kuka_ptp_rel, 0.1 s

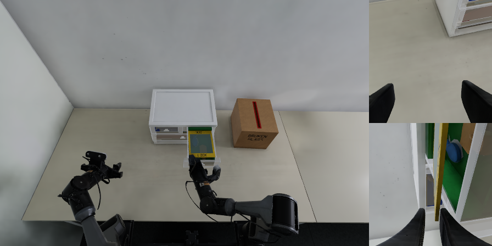R joints 74 85 -35 73 -59 48, 268 -32 240, 94 28 -20, -20 -1 -98, 14. L joints 36 49 -43 -37 61 59, 231 318 260, 69 -14 -72, -19 -98 0, 69. Camera -100 12 1055, 57 -1 -82, 1 -100 2

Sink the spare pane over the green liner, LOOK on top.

R: PTP_REL {A1 0.96, A2 -0.41, A3 0.08, A4 0.88, A5 -0.65, A6 -0.51}
R: GRIP(13.2)
L: GRIP(69.8)
